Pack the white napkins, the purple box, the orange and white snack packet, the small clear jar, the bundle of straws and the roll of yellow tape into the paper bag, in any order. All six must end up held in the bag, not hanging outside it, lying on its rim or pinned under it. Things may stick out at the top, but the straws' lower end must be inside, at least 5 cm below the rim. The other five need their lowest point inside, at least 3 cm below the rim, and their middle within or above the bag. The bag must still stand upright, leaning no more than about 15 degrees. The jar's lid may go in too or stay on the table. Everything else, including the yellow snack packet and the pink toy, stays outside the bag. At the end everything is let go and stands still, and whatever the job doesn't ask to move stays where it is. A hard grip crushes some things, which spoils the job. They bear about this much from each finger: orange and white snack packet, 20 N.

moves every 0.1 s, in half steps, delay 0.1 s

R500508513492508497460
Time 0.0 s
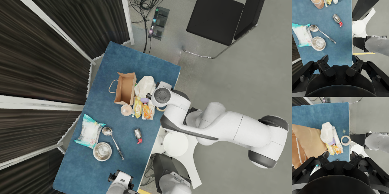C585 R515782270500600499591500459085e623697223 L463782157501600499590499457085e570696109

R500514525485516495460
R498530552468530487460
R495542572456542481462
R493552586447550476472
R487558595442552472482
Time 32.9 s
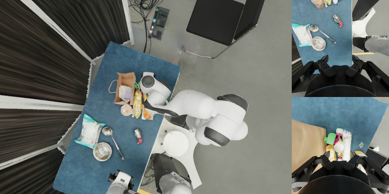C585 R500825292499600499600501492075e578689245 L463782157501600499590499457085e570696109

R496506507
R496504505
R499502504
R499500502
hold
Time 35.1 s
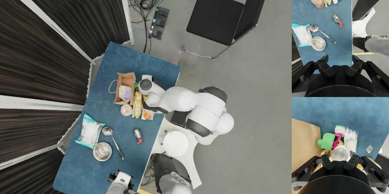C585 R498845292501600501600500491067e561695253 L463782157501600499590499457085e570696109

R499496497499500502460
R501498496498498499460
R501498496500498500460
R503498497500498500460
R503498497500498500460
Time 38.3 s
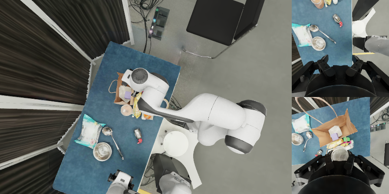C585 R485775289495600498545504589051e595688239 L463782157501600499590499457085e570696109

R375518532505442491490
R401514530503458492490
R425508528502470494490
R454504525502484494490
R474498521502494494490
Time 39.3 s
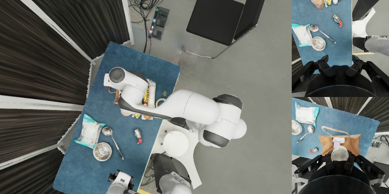C585 R466778292498600499511501599051e574690244 L463782157501600499590499457085e570696109

R494502511
R497502508
R498500506
R501500503
R503498503
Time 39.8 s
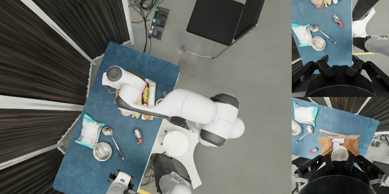C585 R465778293500600499512501599051e572690245 L463782157501600499590499457085e570696109

R506498502
R506498502
R506498502
R504498501
R504498501
R504498499
hold
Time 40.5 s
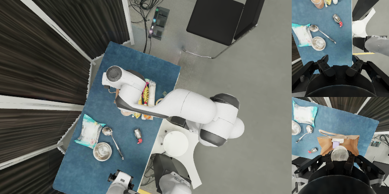C585 R465778293500600500512500599051e572690245 L463782157501600499590499457085e570696109

R503498497
R503498497
R503500497
hold
R503502497
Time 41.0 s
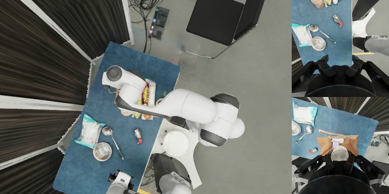C585 R465778294500600500512500599051e572690245 L463782157501600499590499457085e570696109

R503502497
R501502496
R503524499
R503546499501498498490
R504586501503498497490
R500618506504498495490
R499632510506500496490
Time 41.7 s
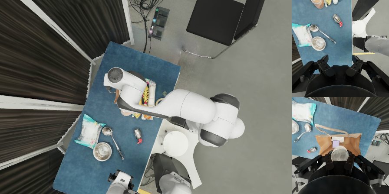C585 R467784293502600500512500599051e571690245 L463782157501600499590499457085e570696109

R496636513504500493490
R494622517504500493490
R494608519504500495490
R491594522506500496490
R492588523506500496490
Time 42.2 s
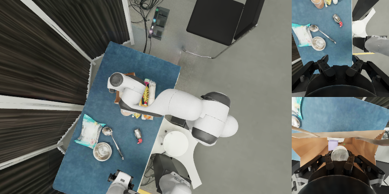C585 R469806293508600502511497599051e563693247 L463782157501600499590499457085e570696109

R491572520
R490562518
R489542515
R487528513
R488518511
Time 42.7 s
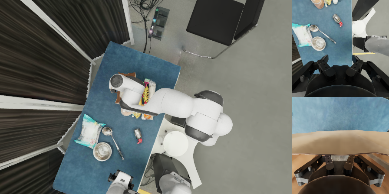C585 R470816295511599503511496599051e558695249 L463782157501600499590499457085e570696109

R487514508
R487516508502500501514
R489518509502500501511
R489518509502500501511
R488516511502500501505
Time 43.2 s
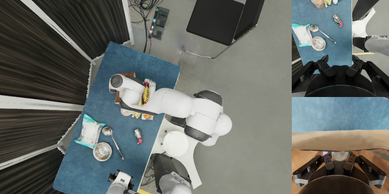C585 R470817295511599503511496599059e557696249 L463782157501600499590499457085e570696109

R486514510
R486514510
R487512508
R487508506
R490504505
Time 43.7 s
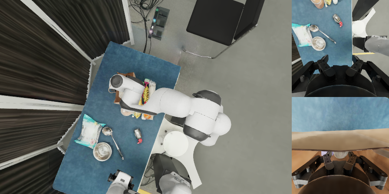C585 R470819296511599504511495599062e556696249 L463782157501600499590499457085e570696109

R492498504
R495496503
hold
hold
hold
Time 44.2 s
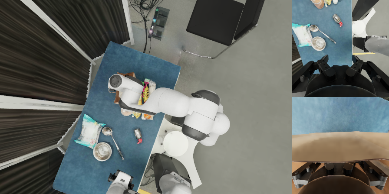C585 R468819296510599504511495599062e555697250 L463782157501600499590499457085e570696109

R504500499
R505500497
R505500497
R505500497
R505500497
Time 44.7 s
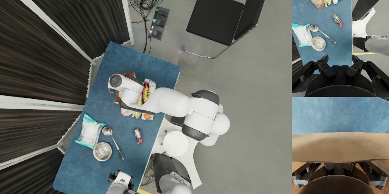C585 R468819297510599504511495599062e555697250 L463782157501600499590499457085e570696109

R505500497
R502478494499500502500
R499458491499500504500
R496418488497500508500
R493382483496500511500
R493348483496506513500
R496330480493510515500
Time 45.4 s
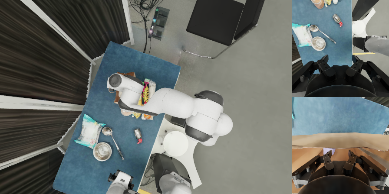C585 R467810296508600504511495599062e560695248 L463782157501600499590499457085e570696109

R516328465497516514484
R533334450500518513484
R572386416513510506488
R603432393525502502500
R627486371535496497500
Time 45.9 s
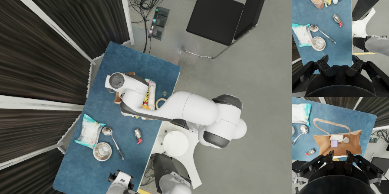C585 R470781290502600508519492598046e577689243 L463782157501600499590499457085e570696109

R642518358540494494500
R636550356546492494500
R628572363552492494500
R604602377556494496500
R581622388558496496500
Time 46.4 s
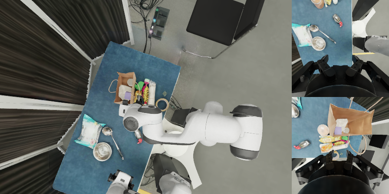C585 R490786266508593537514463592046e596688233 L463782157501600499590499457085e570696109

R561638398558498496500
R545648403556498496500
R532654410553498492500
R525656411550500489500
R514658425546502490500
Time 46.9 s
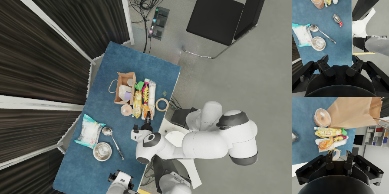C585 R502809248509570571511429569046e586689228 L463782157501600499590499457085e570696109

R501658435541504490500
R489650450533506490500
R485644461529508489500
R487616475522508490500
R489588484517506493500
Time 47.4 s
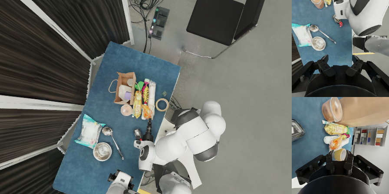C585 R504832238510552585508414551046e549699229 L463782157501600499590499457085e570696109

R492554491512504496500
R493526496509502497500
R496508499507502498500
hold
hold
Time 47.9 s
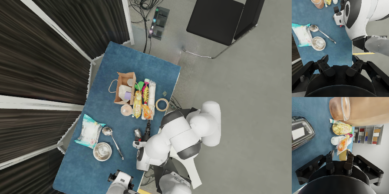C585 R502841236513547587508412547046e535709228 L463782157501600499590499457085e570696109

hold
R504504499
R504504499
R504504499
hold
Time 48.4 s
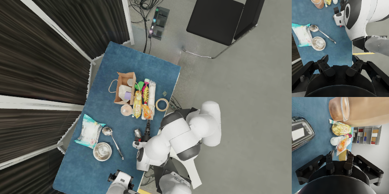C585 R502841236513545588507411545046e535710227 L463782157501600499590499457085e570696109

hold
hold
hold
R503498497
hold
hold
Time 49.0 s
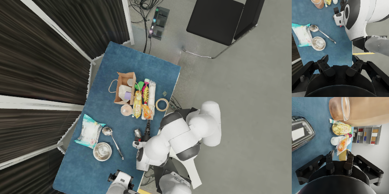C585 R502841236514545588507411545046e534710227 L463782157501600499590499457085e570696109

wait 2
R499514508500502500500
R501530515500506500500
R503532530500508500500
R503534541498508499500
R503528547
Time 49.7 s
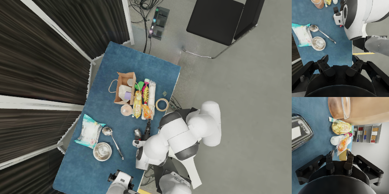C585 R503843238517544588508410544046e533711227 L463782157501600499590499457085e570696109

R503522549
R501518547
R502514545495494503500
R503512535495494503500
R502508526495494503500
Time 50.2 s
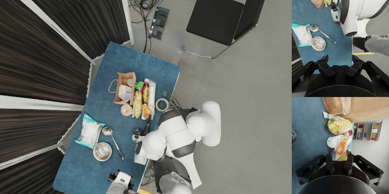C585 R504845245521544588509410543046e532712230 L463782157501600499590499457085e570696109

R499496516504494501500
R496484511513492500500
R495468509522492497500
R494460504531492496500
R490466499528494497500
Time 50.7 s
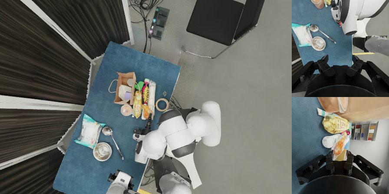C585 R506842248521538590507407537046e532712229 L463782157501600499590499457085e570696109

R491478497524496497500
R492492499515498499500
R495498503508500501500
R496500505504500501466
R496498505502500501466
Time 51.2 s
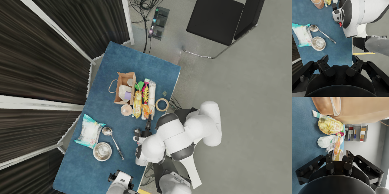C585 R505838247519526595505404526045e530715226 L463782157501600499590499457085e570696109

R496498505502500501470
R497498503500500500480
R497500503500500500489
hold
hold
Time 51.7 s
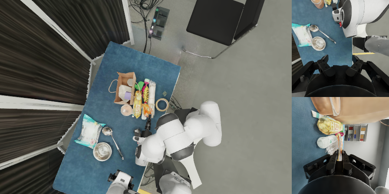C585 R505838247519526595505403526013e530715226 L463782157501600499590499457085e570696109

hold
hold
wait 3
R501482503493496502500
R502462507487496502500
R503426518470488501500
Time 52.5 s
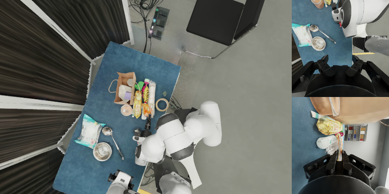C585 R504838248519526595505403526013e532713226 L463782157501600499590499457085e570696109

R504392531456480500500
R507368549447468495500
R510352564442456491500
R516350573443448487500
R521354577445442488500
